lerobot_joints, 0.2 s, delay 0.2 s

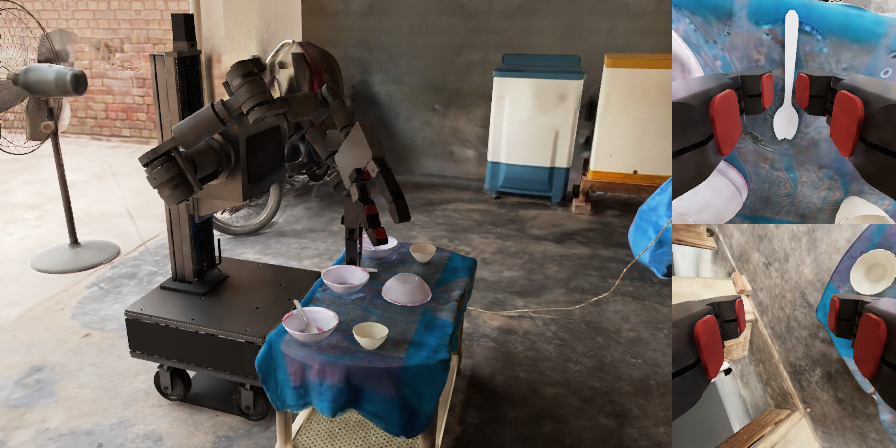R joints 33 108 -9 -59 -97 -109 17, 585 -280 339, 53 -48 -70, -54 44 -72, 106. L joints -134 -99 154 -102 -44 122 86, 348 151 18, 0 -1 -100, -10 100 -1, 36. Camera 941 -1677 878, -32 88 -34, 94 34 0
{"right_j1.pos": 32.5, "right_j2.pos": 108.2, "right_j3.pos": -9.2, "right_j4.pos": -59.3, "right_j5.pos": -96.6, "right_j6.pos": -109.1, "right_j7.pos": 16.8, "right_grip.pos": 100, "left_j1.pos": -134.4, "left_j2.pos": -98.6, "left_j3.pos": 154.4, "left_j4.pos": -102.0, "left_j5.pos": -44.0, "left_j6.pos": 121.8, "left_j7.pos": 85.9, "left_grip.pos": 34}

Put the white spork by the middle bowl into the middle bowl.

{"right_j1.pos": 32.5, "right_j2.pos": 108.0, "right_j3.pos": -9.4, "right_j4.pos": -59.4, "right_j5.pos": -96.7, "right_j6.pos": -109.2, "right_j7.pos": 17.0, "right_grip.pos": 100, "left_j1.pos": -133.7, "left_j2.pos": -98.2, "left_j3.pos": 155.0, "left_j4.pos": -101.8, "left_j5.pos": -43.2, "left_j6.pos": 121.1, "left_j7.pos": 86.1, "left_grip.pos": 25}
